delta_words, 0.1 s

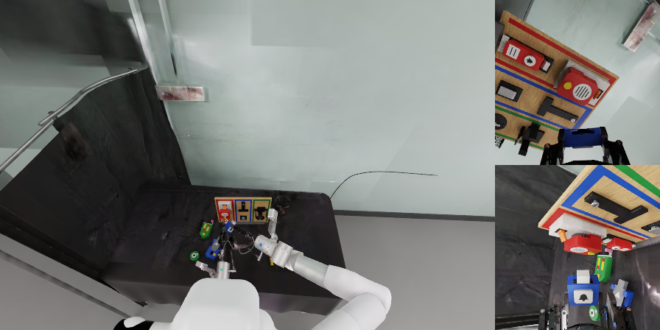R -36 972 492, -69 40 61, 55 83 8, 59. L -85 1005 493, 6 -14 99, -55 -83 -8, 46. Camera 1186, 1 74 68, 100 -1 0

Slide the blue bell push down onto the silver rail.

R right 0 tipaway 0 open 1 L right 2 up 1 near 1 tipaway 0 close 14
